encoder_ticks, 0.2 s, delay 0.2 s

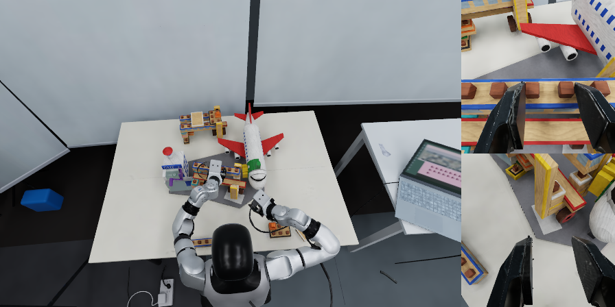R joints -33 -82 2 -40 103 55 -14, 264 -101 178, 58 53 -62, 69 -72 3, 36. L joints -73 30 -29 11 -78 54 46, 442 32 177, 84 -22 -49, -26 -96 -1, 45. Camera -83 6 1153, 52 -3 -85, -9 -100 -2
1673,1112,2074,1588,3224,2670,1892,36,1215,2389,1714,2169,1163,2664,2566,45

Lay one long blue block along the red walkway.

1673,1112,2074,1588,3224,2670,1892,36,1229,2386,1704,2172,1174,2655,2553,32
